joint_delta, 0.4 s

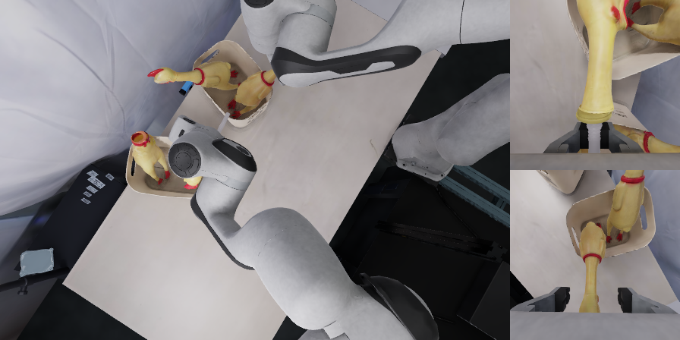R joints -10 5 25 -120 -8 118 6, 520 -188 302, -9 -11 -99, 84 -54 -2, 57. L joints -21 12 0 -126 -32 147 -44, 538 66 235, 10 -35 -93, 99 7 8, 11. Camera 363 153 1092, 4 -8 -100, -84 -54 1

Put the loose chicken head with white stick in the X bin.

R500500500500500500500499 L563533474519343480641489
